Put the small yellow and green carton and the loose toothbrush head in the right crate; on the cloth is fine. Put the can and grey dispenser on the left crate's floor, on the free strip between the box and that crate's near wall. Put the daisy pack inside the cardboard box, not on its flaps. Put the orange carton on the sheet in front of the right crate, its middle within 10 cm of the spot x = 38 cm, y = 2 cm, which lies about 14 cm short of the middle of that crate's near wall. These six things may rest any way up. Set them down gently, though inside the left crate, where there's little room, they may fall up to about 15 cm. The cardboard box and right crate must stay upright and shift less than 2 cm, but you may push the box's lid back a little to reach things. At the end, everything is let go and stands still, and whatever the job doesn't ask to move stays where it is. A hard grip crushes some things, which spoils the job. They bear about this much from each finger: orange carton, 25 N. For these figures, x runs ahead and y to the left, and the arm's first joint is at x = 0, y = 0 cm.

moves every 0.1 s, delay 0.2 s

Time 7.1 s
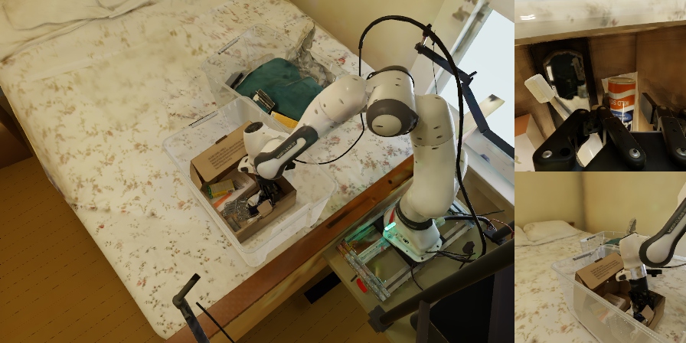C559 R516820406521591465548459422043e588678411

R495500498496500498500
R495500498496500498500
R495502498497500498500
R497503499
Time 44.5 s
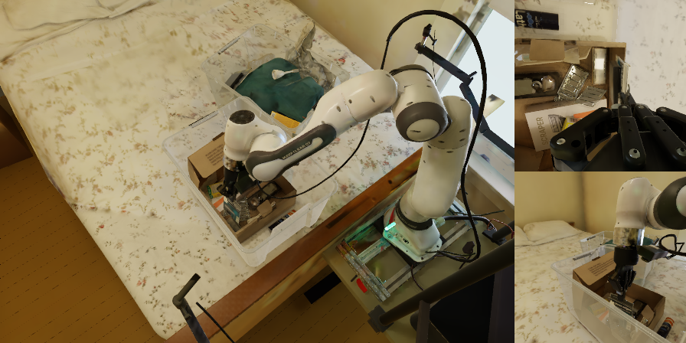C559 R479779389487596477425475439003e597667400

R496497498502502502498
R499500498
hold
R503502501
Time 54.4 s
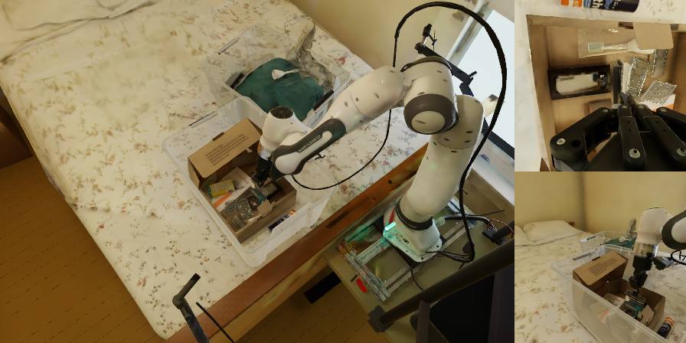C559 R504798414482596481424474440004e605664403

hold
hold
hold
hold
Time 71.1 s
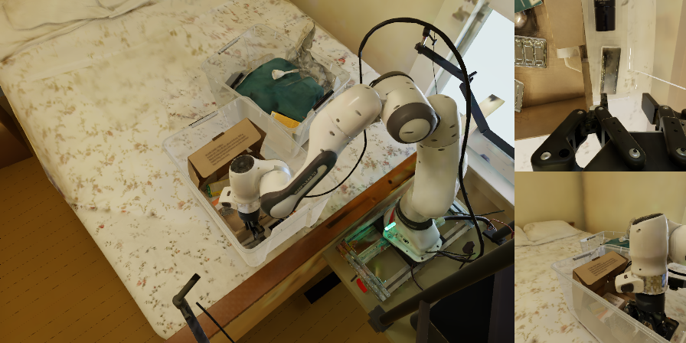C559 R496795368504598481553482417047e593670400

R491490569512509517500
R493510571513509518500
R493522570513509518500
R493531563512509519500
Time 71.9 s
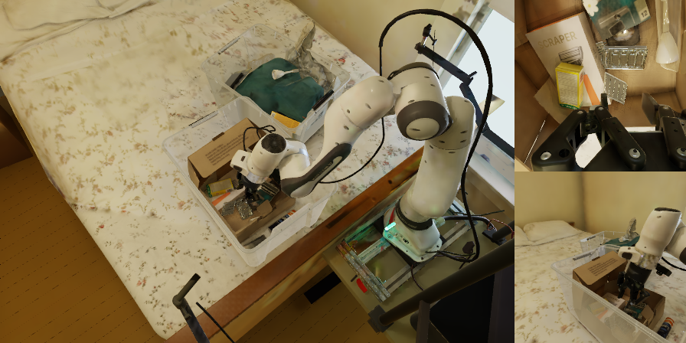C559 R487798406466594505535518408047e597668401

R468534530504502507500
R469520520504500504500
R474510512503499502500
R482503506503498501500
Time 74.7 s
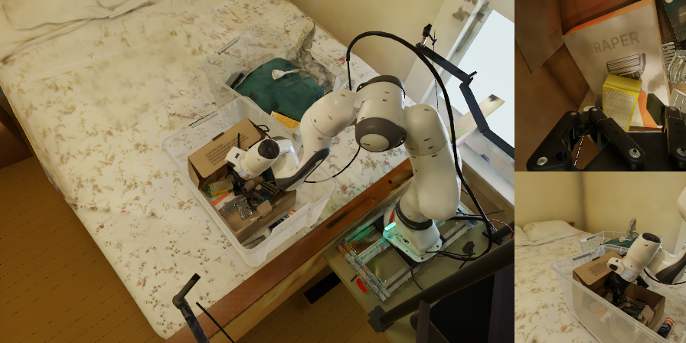C559 R473814423458590514528527408059e580682403

R495505501
R496502500
R497500500
R498501500
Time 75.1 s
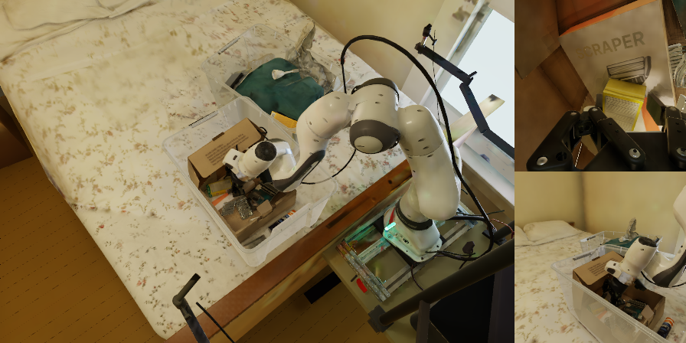C559 R472816423458590513528527408059e578684404

R498501500
R498501500
R498501500
hold
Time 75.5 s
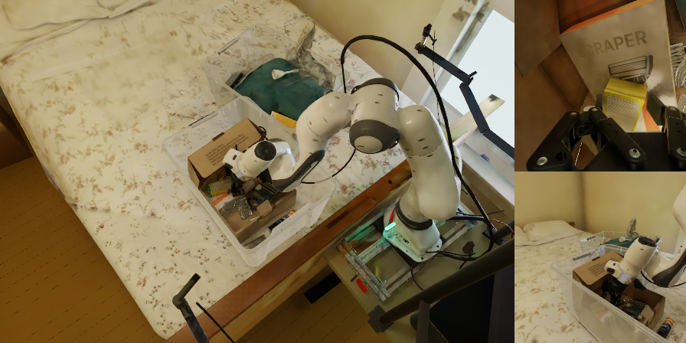C559 R472817423458590513529527408059e578684405

R499500499499500501460
R500500499499500501460
R500500499500500500460
R501500500500500500460
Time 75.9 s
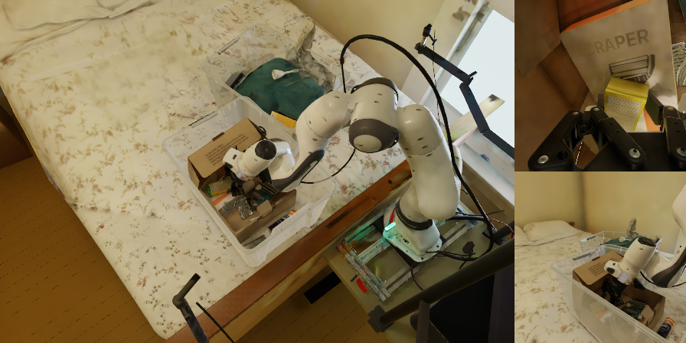C559 R471817423457590512530526408047e578685405

R501500500500500500460
R501500500500500500460
hold
hold
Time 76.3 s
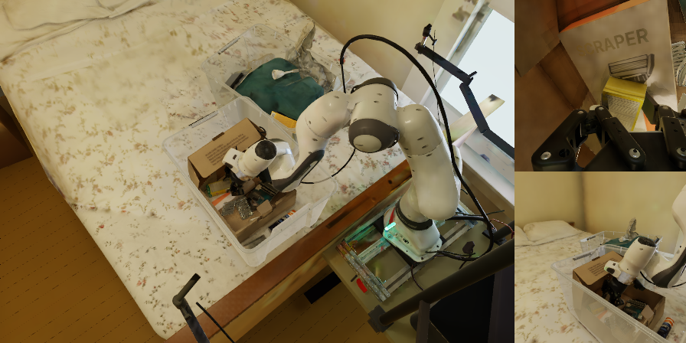C559 R471817423457590512530526408047e579684405

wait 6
R506491497
R512482494
R527474484
R541467475
R549452469500502496490
R553440467499504493490
R549426472499507490490
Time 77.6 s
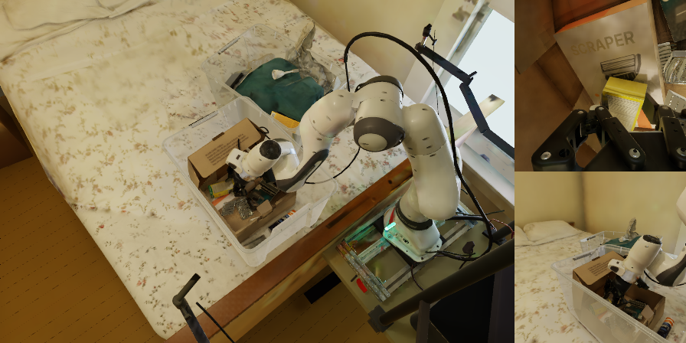C559 R476812418456589510531525408047e584679403

R547418479499508487490
R545415492499509486490
R544416501499510486490
R541421515500513488490
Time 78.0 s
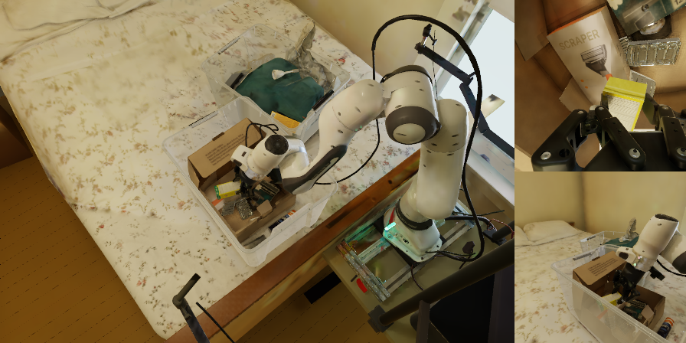C559 R484791410464593509525519405047e599666398

R538425525500515490490
R533430536501518493490
R528433543500519495490
R524438550500520497490
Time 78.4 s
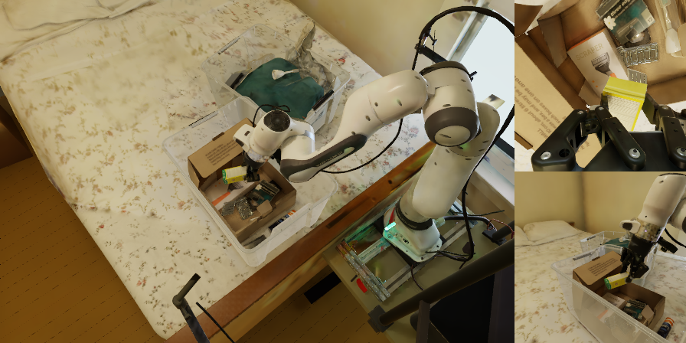C559 R493769416474596512513516402047e614658391

R522442554500522498490
R521449559501523498490
R520455562501523499490
R518466567502523499490
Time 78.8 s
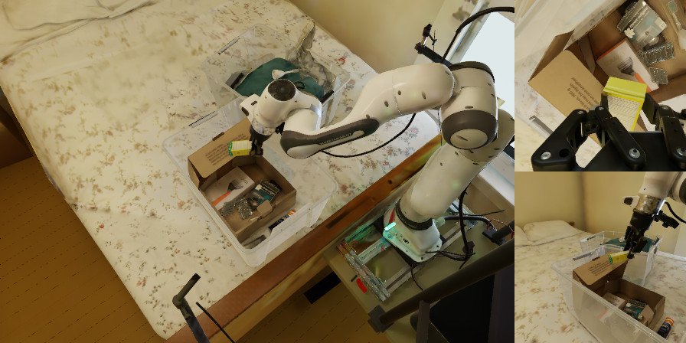C559 R498752432477596517495517401047e622656389

R517474571502522499490
R516485575503521499490
R513494577504520500490
R510502578504519500490
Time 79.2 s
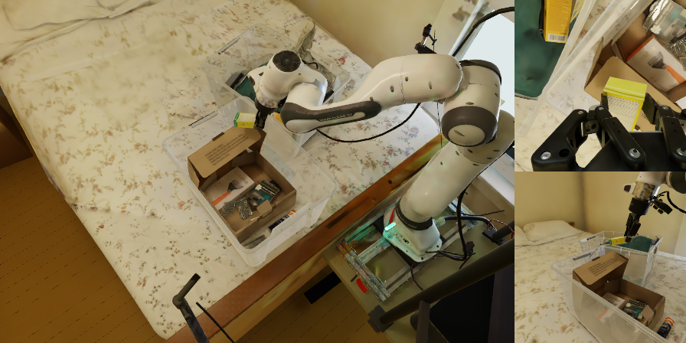C559 R503744453479595523476517405047e623656391

R507506579504518501490
R504507580505517502490
R502508581505517502490
R502507581506517502490
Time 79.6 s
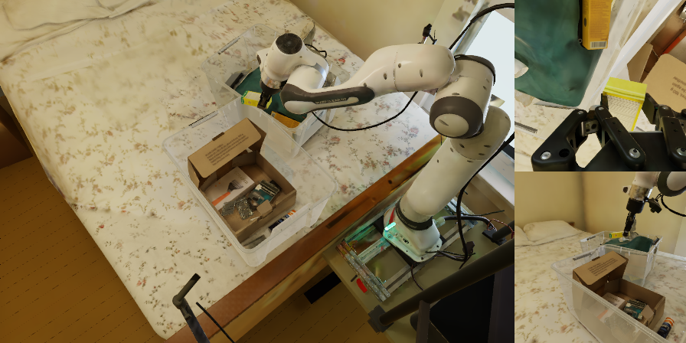C559 R507746476482594529460520411047e619658398

R501507581506517503490
R500512580506516503490
R499518579505515503490
R496533567504512502490
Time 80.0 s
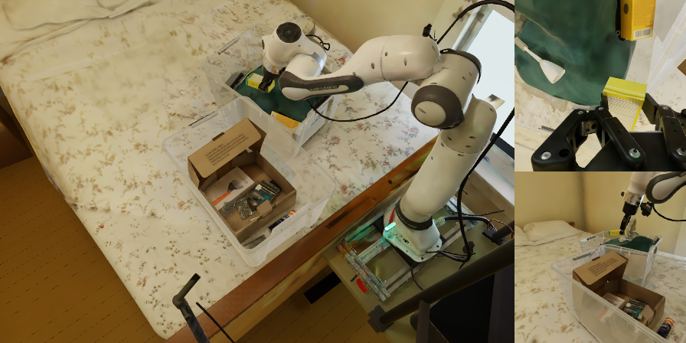C559 R510749498485592536447523419047e613662407

R492546556503509501490
R490547540503506500490
R488543528502504500490
R490531518502503500490
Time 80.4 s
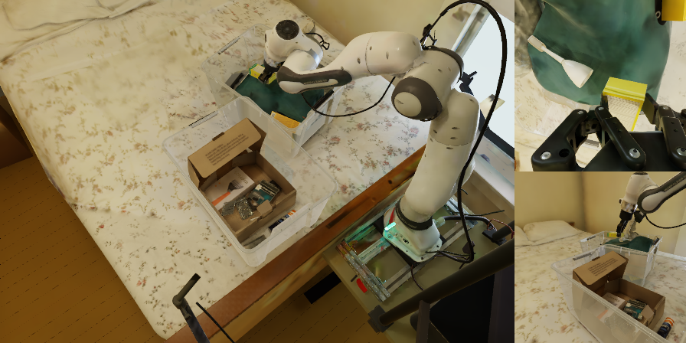C559 R511762515486591538440523424047e607668417

R492521513502502500490
R495509509503502500490
R497501507503502500490
R498499506502503499490
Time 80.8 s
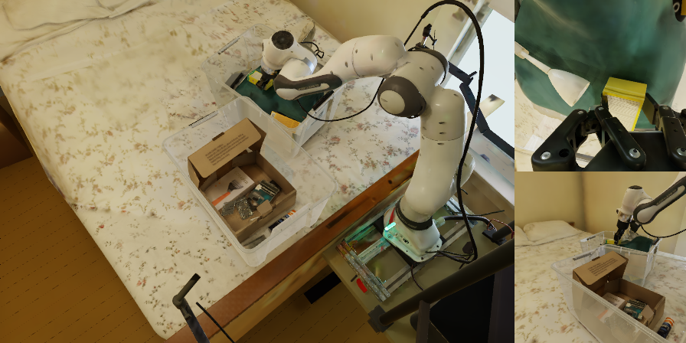C559 R509771518486591538439523424047e603672422

R499499505502503499490
R499499505502503499490
R499499505502502499490
R499499504
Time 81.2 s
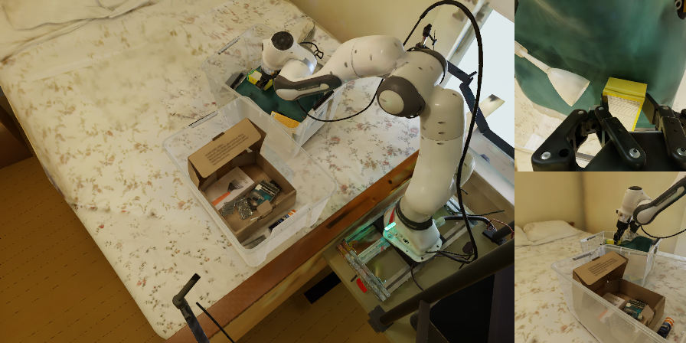C559 R509771519486591539439523424047e603673422

R499499503
R499498501
hold
hold
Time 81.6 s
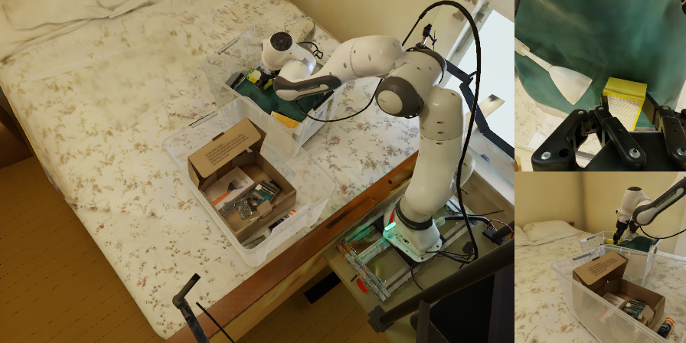C559 R508771520487590541438524425047e602673422

R502499499
R502499499
R502499499
R502499499
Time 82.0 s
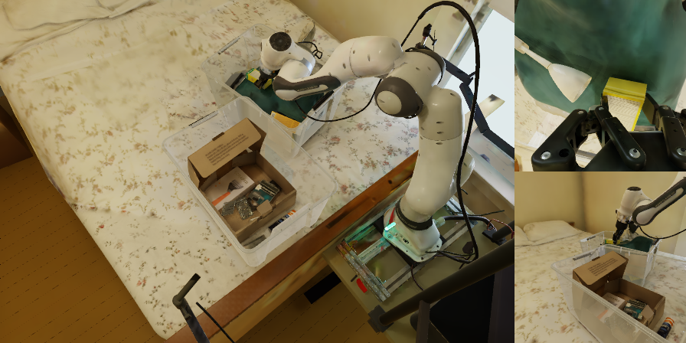C559 R508771520487590541438524426047e602674423

hold
hold
hold
R501499499500500500514
